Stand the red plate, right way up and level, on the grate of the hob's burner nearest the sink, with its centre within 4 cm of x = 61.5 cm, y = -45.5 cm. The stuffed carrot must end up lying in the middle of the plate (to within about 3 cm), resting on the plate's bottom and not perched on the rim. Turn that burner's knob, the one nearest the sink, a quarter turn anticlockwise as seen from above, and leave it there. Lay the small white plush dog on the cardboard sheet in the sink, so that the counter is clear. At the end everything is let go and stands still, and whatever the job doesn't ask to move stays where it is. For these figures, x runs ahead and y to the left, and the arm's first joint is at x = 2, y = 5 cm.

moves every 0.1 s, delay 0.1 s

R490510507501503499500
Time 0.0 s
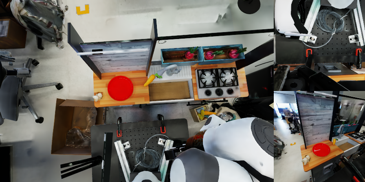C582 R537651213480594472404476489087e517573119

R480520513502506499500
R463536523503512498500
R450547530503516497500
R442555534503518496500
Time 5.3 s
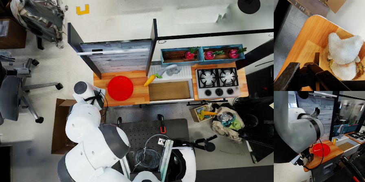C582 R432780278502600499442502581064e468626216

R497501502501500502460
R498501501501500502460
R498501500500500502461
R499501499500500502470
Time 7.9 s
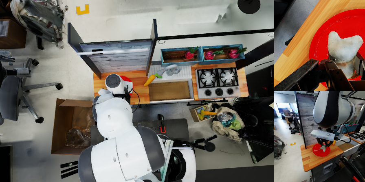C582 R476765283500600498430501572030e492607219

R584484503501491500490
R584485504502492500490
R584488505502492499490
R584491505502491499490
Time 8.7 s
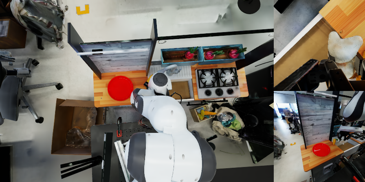C582 R529763284500600499421500561030e521605220

R578526513500491500490
R573537514500491500490
R557551513499494499490
R542561513499496499490
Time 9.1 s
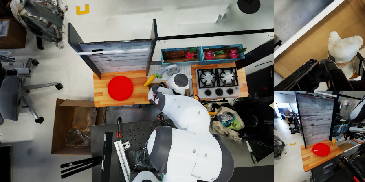C582 R553769286499600500416499555030e534613221

R524568512499497499490
R514571513500497499490
R509563513
R509553514502498498490
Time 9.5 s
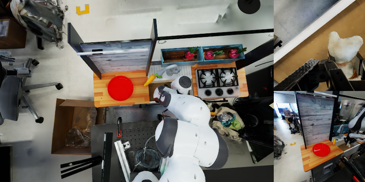C582 R560788285498600498415499553030e540629225

R509541514502499498490
R509532514502499497490
R509520513502499497490
R509510511502499497490
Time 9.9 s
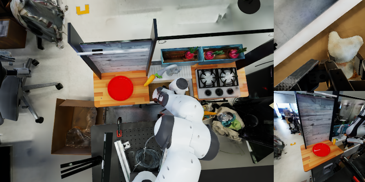C582 R560801286498600499415499553030e541641227

R508504510501499498490
R508500509
R508500508501499498535
R507501506500499498535
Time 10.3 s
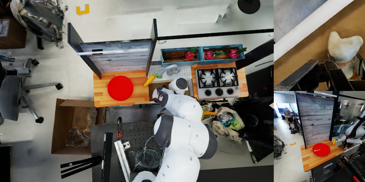C582 R561802288498600500415499553030e541644227

R506501503500499498535
R505501501500499498525
R504500500499500499516
R502499499500500499507
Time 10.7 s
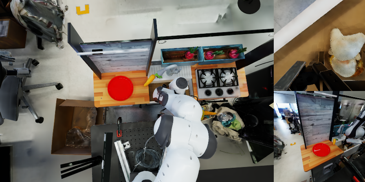C582 R562803289499600500414499552061e541645227

hold
hold
hold
hold
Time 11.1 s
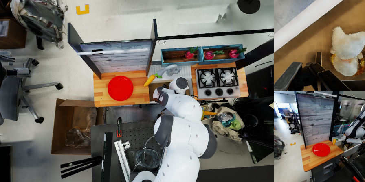C582 R563803289500600500414500551064e541645227

hold
hold
hold
hold
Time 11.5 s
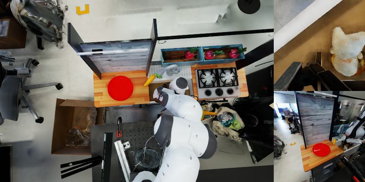C582 R562803289500600500415500552064e541645227

hold
hold
hold
hold
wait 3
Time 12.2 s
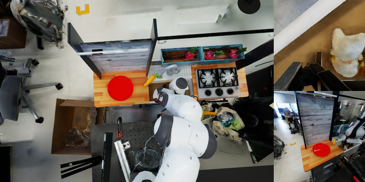C582 R562803289500600500415500552064e541644227

R500483500
R500467500
R501443500
R502424498
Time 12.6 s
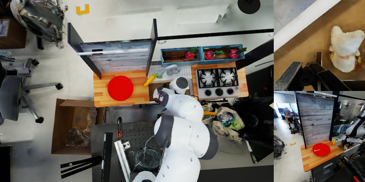C582 R563798289500600501415500552064e541640227

R513414493498500500492
R524411487497499501492
R545426482497497501495
R562441479497494502500
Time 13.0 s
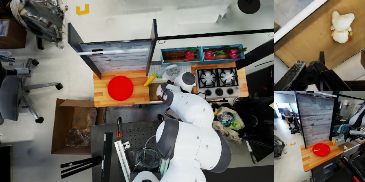C582 R568775291502600502415501553056e542623223

R576462478498491502500
R583476480498490503500
R584487485499490503500
R584491492499490503500
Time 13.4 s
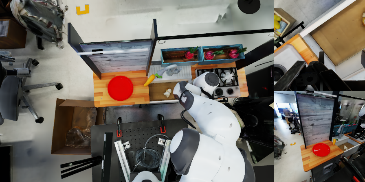C582 R591761284503600500413503548057e549613215

R582500500500490503500
R580510505500490504500
R567520510501491504500
R556527512501492504500
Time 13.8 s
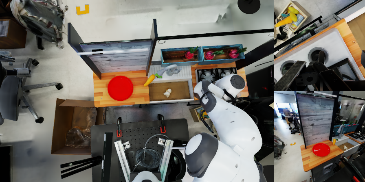C582 R616757280503600499410503543057e559616210

R534525514501493503500
R518520514501495503500
R507514514501496503500
R503509512501496503500
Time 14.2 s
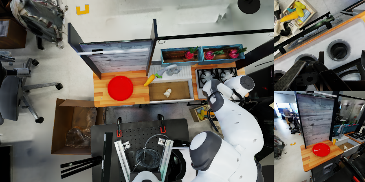C582 R626762280502600499408503540057e564625210

R503506509501496503500
R503506507501497503500
R504505506502498502500
R505503505
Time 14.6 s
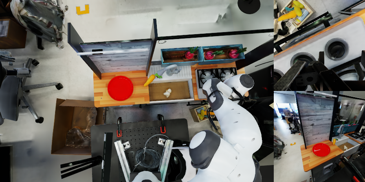C582 R626763282501600498407501537057e565628210

R504501504
R502499503
R499498502
R498498501
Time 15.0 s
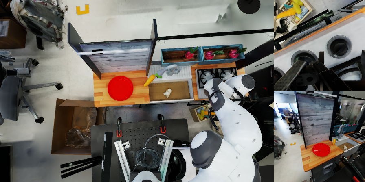C582 R628764283500600500407500537057e566630210

R497499500
R498499499
R498499499
R498499499
R499499499
R499499499
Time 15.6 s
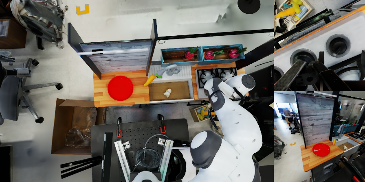C582 R627764283500600500407500537057e566630210

R499499499
R499499498
R499511499
R499524500
R500530501
R502532502
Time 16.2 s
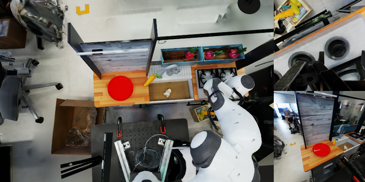C582 R626766282499600500407499537057e566631210

R505529505
R508525507
R509517508
R509511508
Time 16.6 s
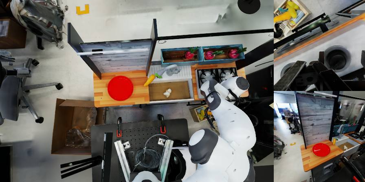C582 R625774281498600499407498537057e567636211

R509506507501499497500
R509504506
R508504506501499498460
R507504505501500498460
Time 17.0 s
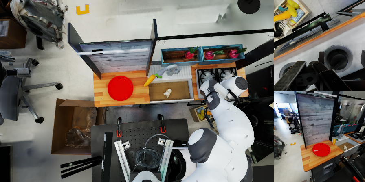C582 R625775282498600499407499537055e567638211

R506505504501500498460
R504504503501500498460
R502503502500500499467
R501503502500500499469
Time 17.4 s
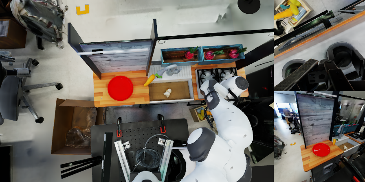C582 R627775283499600499407500537031e567639211

R501503502500500500469
R501503502501500500469
R501503502
R501503502
R501503502
R501503502
R501503502
R501503502
R501503502
R501503502
R501503502
R501503502
R501503502
R501503502
R501503502
R501503502
R501503502
R501503502
R501503502
R501503502501496500490
R501503502501491500490
R501503502501480500490
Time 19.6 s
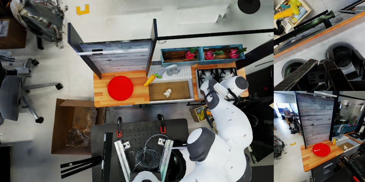C582 R627775283500600499406500534031e567639211

R501503502501470500490
R500503502501458500490
R500503502501449500490
R500503502501442501490
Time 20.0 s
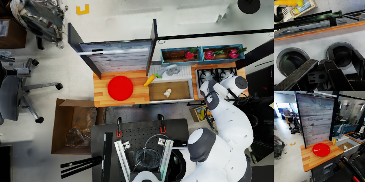C582 R627775282500600499400500503031e567639211

R499503503501437501490
R498503503501437501490
R498503503501437501490
R497503503501444502490
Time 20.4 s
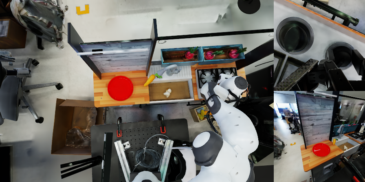C582 R628775282501600499418500443031e570639208

R496503503501450502490
R495503502501462502490
R495503502501472502490
R495503502500484502490
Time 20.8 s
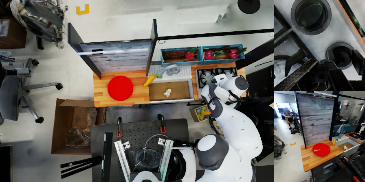C582 R628775283501600500453500412031e573640205

R494503502500491502490
R494503501500495501490
R494503501500497501490
R494503501500498501523
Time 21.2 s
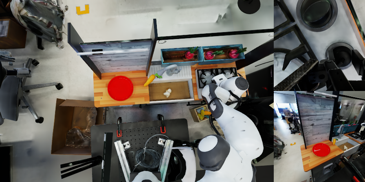C582 R628775283501600500462500407031e573640204

R494503501500499501523
R494503501500499502523
R498501500500500501515
R503496500500501500506
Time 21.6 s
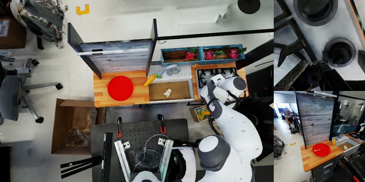C582 R626777283499600500464499407051e574642204

R505493500
R503493500
R501495500
R499496499
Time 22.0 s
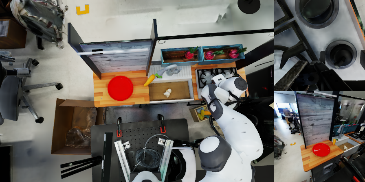C582 R627777283499600500464500407054e574642203

R499497499
R498497499
R498498499
R498498499
R498499498
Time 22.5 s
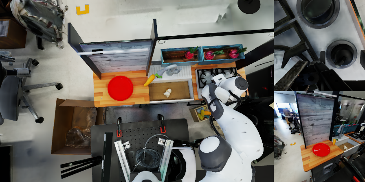C582 R627776284499600500464500407054e574642203

R498499498
R498500498
R499500498
hold
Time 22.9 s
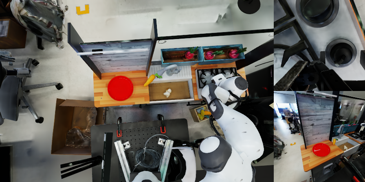C582 R627776283499600500463500407054e574641203

hold
hold
hold
hold
hold
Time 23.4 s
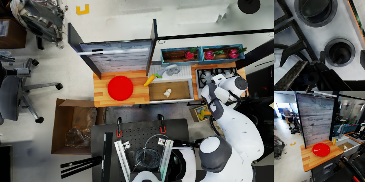C582 R627776283499600500463499407054e574641203

hold
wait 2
R500485501
R499470501
R485455501501506501505
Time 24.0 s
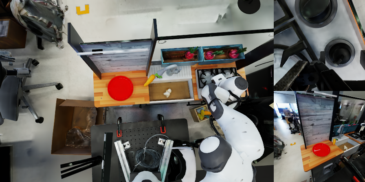C582 R627775283500600499463499407054e574639203

R469446499501512503500
R442455497502523506500
R422467497503531508500
R409480496504537509500
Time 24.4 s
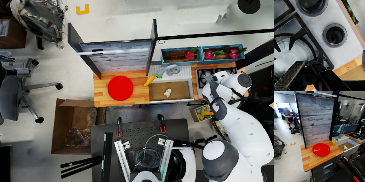C582 R620762285499600500450500413059e572627203

R405487494505539509500
R406489493505537507500
R410488493505535506500
R412487494505534505500
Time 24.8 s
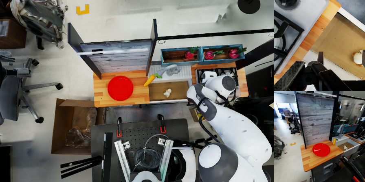C582 R592759285492599507421498438059e564614204

R414486496505534504500
R415487498506536503500
R416488500507538503500
R420491503507540502500
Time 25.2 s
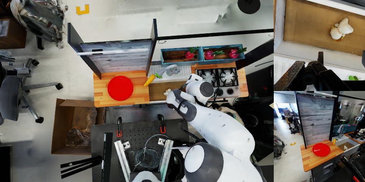C582 R566757285491598515405496470059e553606208

R425493505508541502500
R429497510508542501500
R432500515508542500500
R435507524508540499500
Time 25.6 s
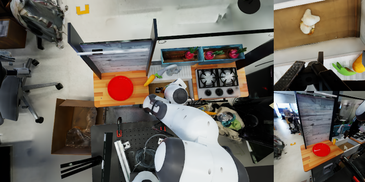C582 R542757287498597525401495513059e533602215

R436513532508539498500
R449518535508533498500
R462523538507527498500
R482522530505516498500
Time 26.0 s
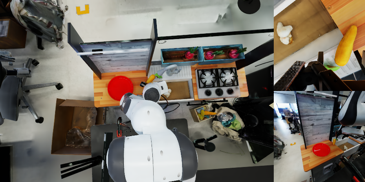C582 R522757293510595530413494549059e507605220

R498520521503509498500
R506517513501504499500
R507514509
R503511508
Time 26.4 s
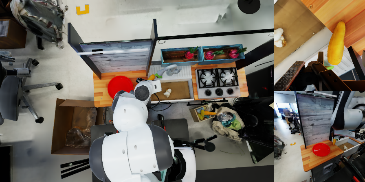C582 R519760298515594532419494558059e496610222

R499511506
R497510505
R497509503
R497506501
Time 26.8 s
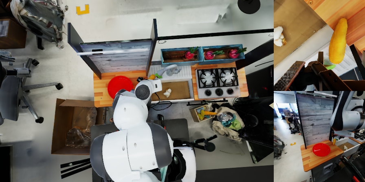C582 R520761299516593532419494559059e496612223

R497502500
hold
R500498499
R501497499
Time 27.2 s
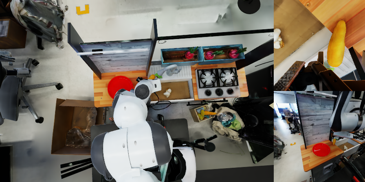C582 R520763300515594532419493559059e496614224

R500497498
R500497499
R499497499
R499497499
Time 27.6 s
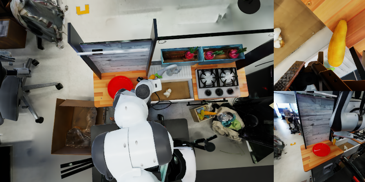C582 R520763300515594532419493558059e496614224

R499497499
R499498498
R500498498
R500499497
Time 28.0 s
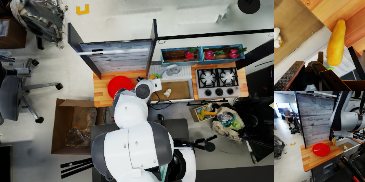C582 R520763300515594532419493558059e496613224

R500500497
R500500497
hold
hold
hold
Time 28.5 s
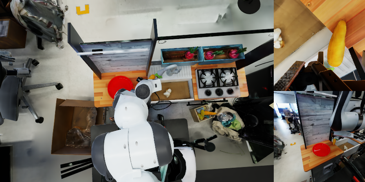C582 R520763299515594531419493558059e496613224

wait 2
R502513504
R504526507
R506537511
R508545516
R508543519
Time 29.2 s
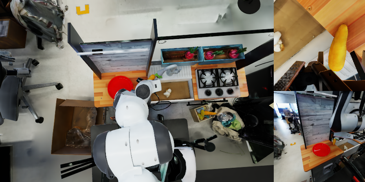C582 R520766299514594530419493558059e497616225

R507538519
R506532518
R505529518
R504522515
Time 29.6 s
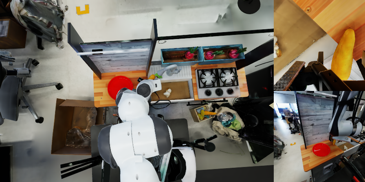C582 R521775301515594530419494559059e498623228

R503517513
R502513510
R502510509
R502509508501499500460
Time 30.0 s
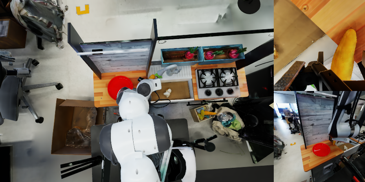C582 R522777303515594530419494559059e498627229

R502509507501499499460
R502509506501499499460
R502507504501499500460
R501504503501500500465
